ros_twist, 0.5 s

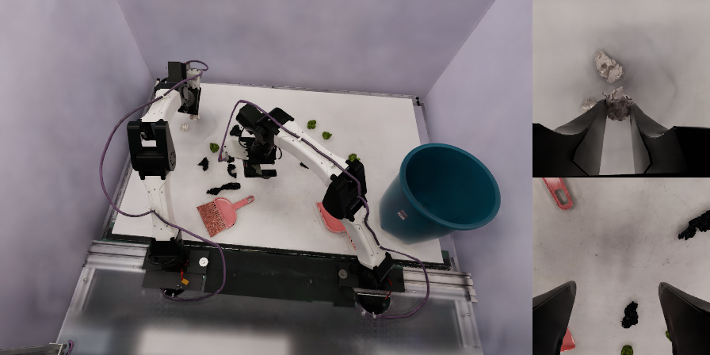R 308 57 124, 1 26 -97, 96 25 8, 82. L 553 350 76, 59 -2 -81, -7 -100 -3, 22. Camera -161 19 947, 46 3 -89, 8 -100 1

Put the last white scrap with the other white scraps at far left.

right_twist: {linear: {x: 0.002, y: 0.004, z: -0.001}, angular: {x: 0.00, y: 0.00, z: 0.01}}
right_gripper: {position: 0.082}
left_twist: {linear: {x: -0.001, y: 0.001, z: -0.004}, angular: {x: 0.01, y: 0.00, z: 0.00}}
left_gripper: {position: 0.019}
